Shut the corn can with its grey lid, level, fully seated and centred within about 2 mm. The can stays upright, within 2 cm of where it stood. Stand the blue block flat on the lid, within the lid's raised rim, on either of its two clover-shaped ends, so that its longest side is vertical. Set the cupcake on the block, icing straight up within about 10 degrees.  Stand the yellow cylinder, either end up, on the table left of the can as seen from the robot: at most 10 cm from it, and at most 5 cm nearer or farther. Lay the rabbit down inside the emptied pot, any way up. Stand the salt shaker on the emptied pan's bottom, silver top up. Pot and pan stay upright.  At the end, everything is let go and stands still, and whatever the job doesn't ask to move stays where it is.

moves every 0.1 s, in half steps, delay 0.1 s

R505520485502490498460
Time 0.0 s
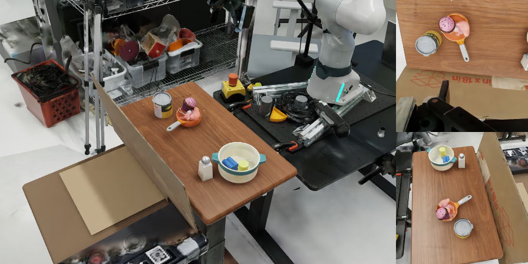C541 R512622495474597498557514419089e634545554

R509538470506482497460
R512560453507470495460
R510572441509464494470
R507576440509462494481
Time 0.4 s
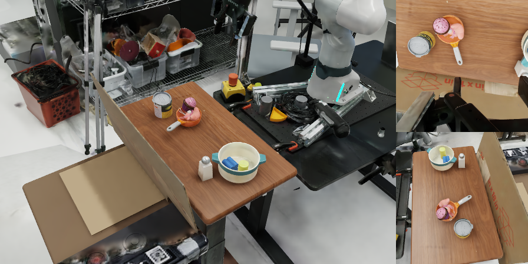C541 R515628491477597499565514426055e631545553

R505578438509462494492
R505576438507460495500
R505574440507460495500
R505574438507460493500
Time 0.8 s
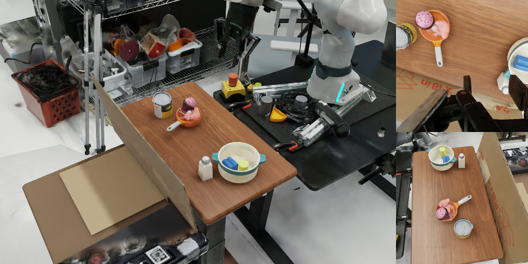C541 R518640482481598500578515440046e625544549

R507576436505460493500
R505574436505460493500
R506574434505460493500
R506574432503458491500
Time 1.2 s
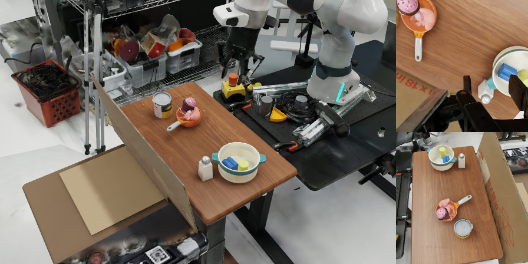C541 R521651474485599501589514456046e618544544

R504572432503460491500
R503572428503460491500
R501572427501460492500
R501570425500460490500
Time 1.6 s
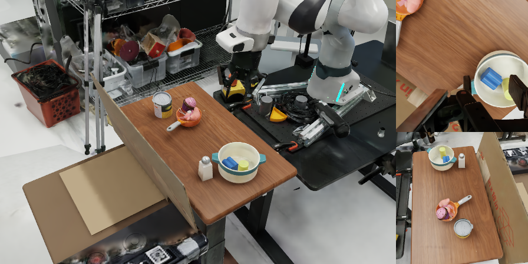C541 R524662466488599501596512474046e611545538

R502572422500460490500
R502574422500460490500
R500572423500462490500
R502574422498460490500
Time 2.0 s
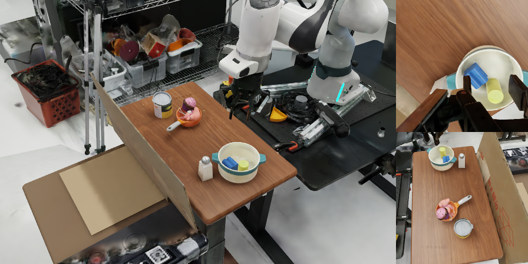C541 R527674457493600502600507496046e602548529

R500572423498462490500
R499568427497464492500
R497554438497472492500
R494544446497476494500
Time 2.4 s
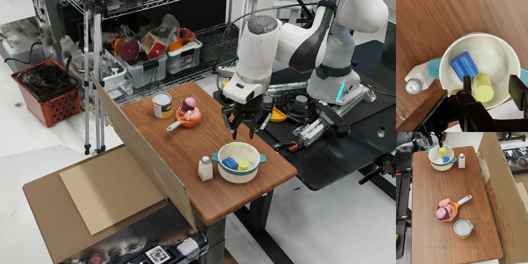C541 R528683450496600502599503511046e596551523

R493534452497480494500
R492528457495482495500
R493524461495484497500
R493520463495486497500
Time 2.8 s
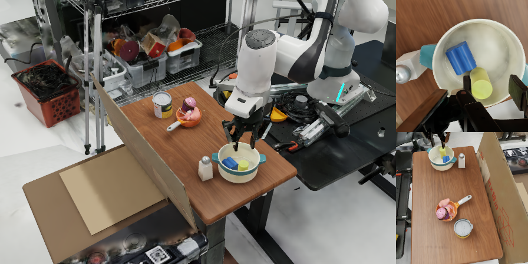C541 R529688446498600502598501519046e592554519

R494518467495488497500
R494516469495490497500
R492514469495490497500
R492514469495490497500
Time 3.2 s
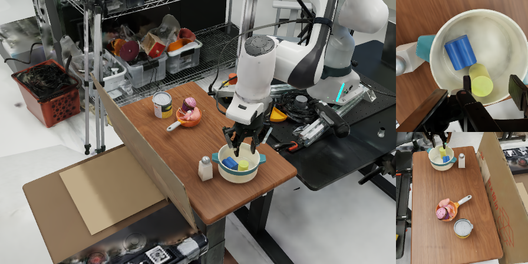C541 R530691444499600502597500523046e591556518

R493512473496490499500
R491508475496494499500
R492504479496496499500
R491502481496496499500
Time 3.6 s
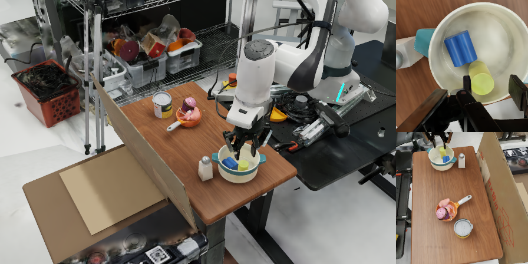C541 R530692443500600502597499525046e589557516

R491500483496496499500
R491500483
R493500485
R496502489
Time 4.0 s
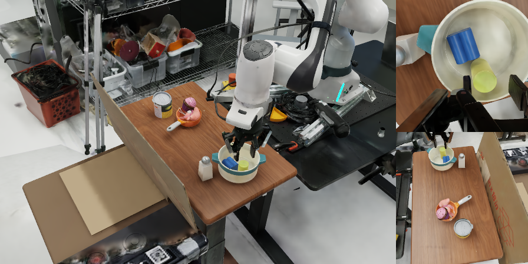C541 R529692441500600501596500527046e589557516

R499502494
hold
hold
hold
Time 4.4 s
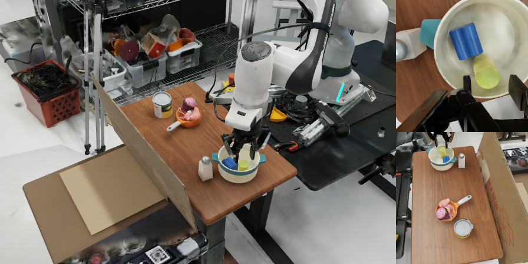C541 R529692440501600500596499527046e588558515

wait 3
R501514504
R501528504
R501538504
R503542506
R501538506
R501532506
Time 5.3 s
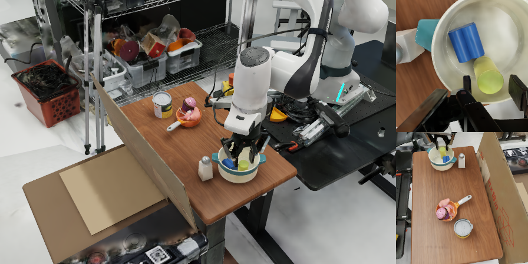C541 R529697440501600500596499527046e586560514

R499524506
R499518506
R497512507
R497508507
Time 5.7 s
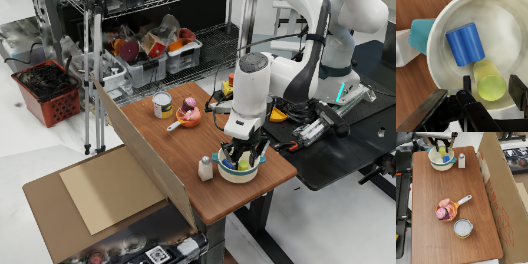C541 R529700440502600499596498527046e585561513

R497504507
R497504507
R497504507
R497504507
R497502507503500504460
R497500507503500504460
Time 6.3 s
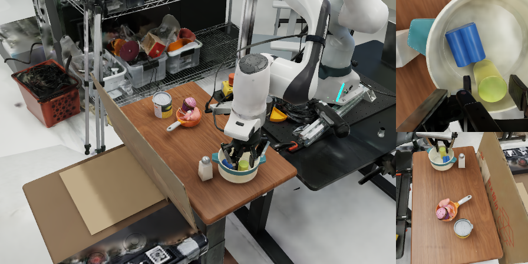C541 R529701440501600500596499527038e585561513

R497500507500500502460
R501500504500502502468
R503500504500502502470
R503500504500502502470
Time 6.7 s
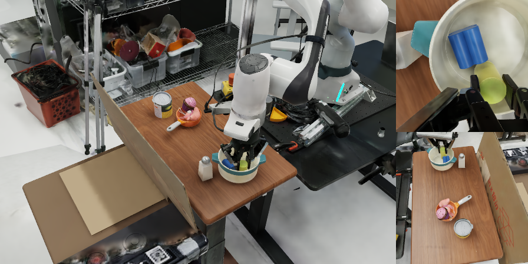C541 R528701440500600500596500527030e585561513

R503474504500502500470
R503448504
R503416504
R505386505
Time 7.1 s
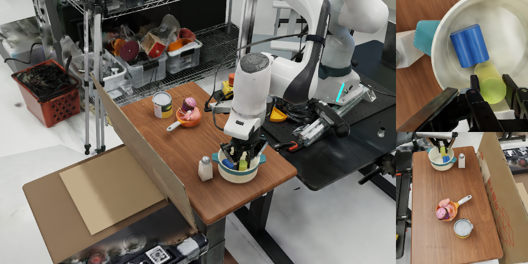C541 R527698440499600499596501527030e586560514

R496370521
R486364533
R468396550
R454432561501498494490
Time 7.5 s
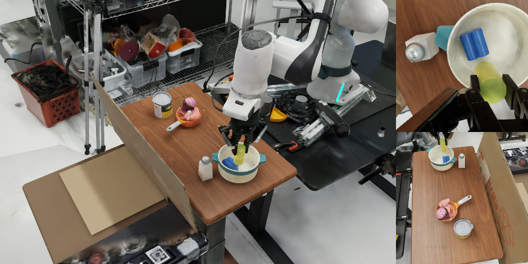C541 R524682443497600500597503526030e591555519

R447464566501496492490
R443484567500496490490
R442490563498496490490
R442488559498496490490
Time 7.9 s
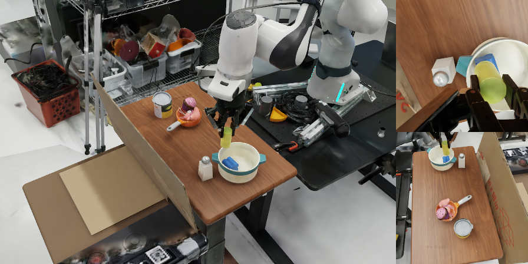C541 R514678455496600501597503525030e592553524

R439488556496496491490
R436488552496496491490
R434490551496496491490
R432492549496496491490
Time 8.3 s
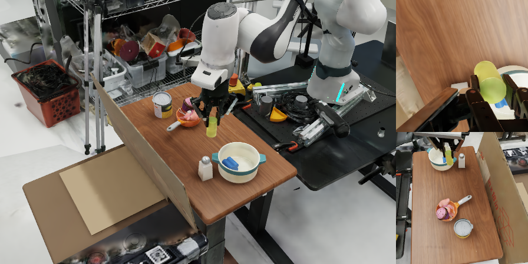C541 R504678466496600502597503525030e589553527

R431494547496494491490
R429494547496494491490
R429494545496494491490
R427494546496496491490
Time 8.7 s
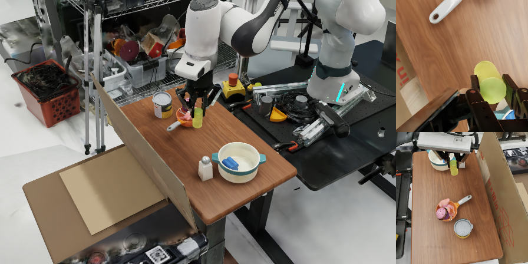C541 R493677476496600502597503525030e585554528

R427494546496496491490
R427498546494496491490
R427502546494496491490
R427506546494496491490
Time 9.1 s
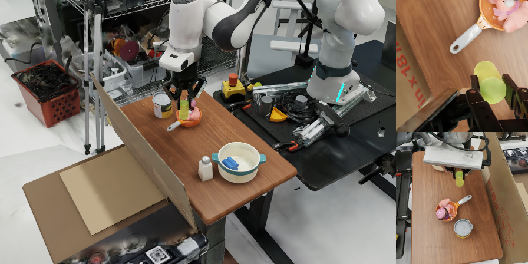C541 R482678486496600503597503525030e581557530

R433522545494494491490
R439536544494494489490
R444546541494494489490
R453562533492496491490
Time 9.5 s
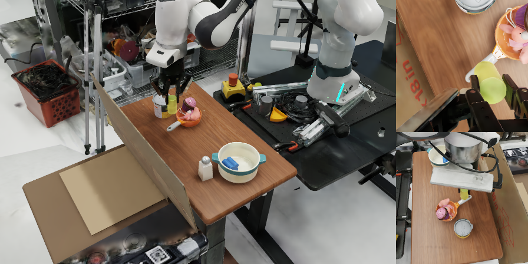C541 R474682496497600503597502525030e575560531

R462566523493496493490
R470564514491496496490
R472556505491496496490
R477536496491496497490
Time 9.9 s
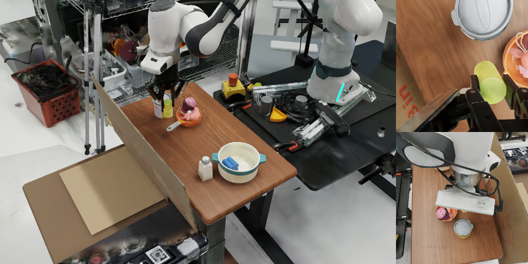C541 R471693503499600504597500525030e569565531

R480528489491496497490
R481522487491496497490
R483522485491496497490
R483520487491496497490
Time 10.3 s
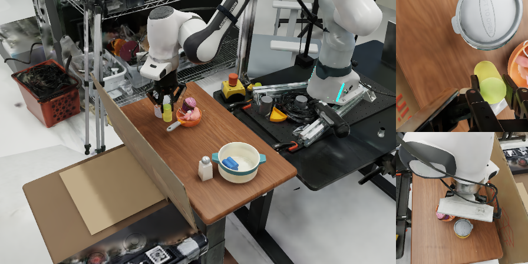C541 R470697503499600504597500525030e566567531

R483520487491496497490
R483518487491496497490
R483518487491496497490
R483518487491496497490
